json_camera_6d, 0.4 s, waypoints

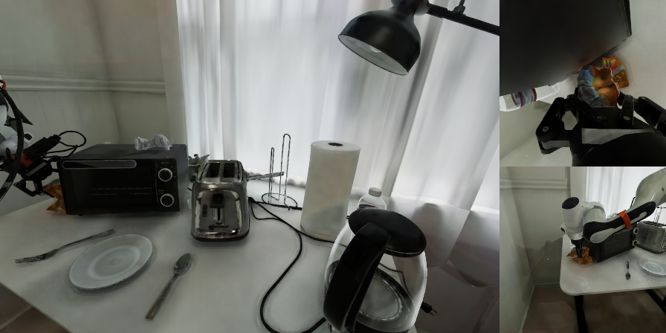R -683 78 746, 30 70 65, -36 71 -60, 72. Camera 416, 2 -94 -34
{"arm": {"position": [-0.683, 0.078, 0.746], "rotation": [0.882, 0.057, -0.467, -0.364, 0.712, -0.600], "gripper": 0.072}}

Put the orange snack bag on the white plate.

{"arm": {"position": [-0.694, 0.040, 0.720], "rotation": [0.883, 0.060, -0.465, -0.365, 0.710, -0.602], "gripper": 0.073}}
